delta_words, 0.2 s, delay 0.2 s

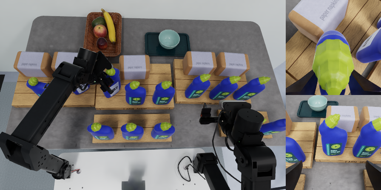R 304 636 216, -2 61 79, 100 0 2, 87. L -102 733 364, 44 83 35, 63 0 -78, 37. Camera 932, 5 93 37, 100 -6 0

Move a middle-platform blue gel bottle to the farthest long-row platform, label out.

R right 0 tipaway 0 close 1 L right 3 up 5 tipaway 1 cw 1 tipright 1 close 37
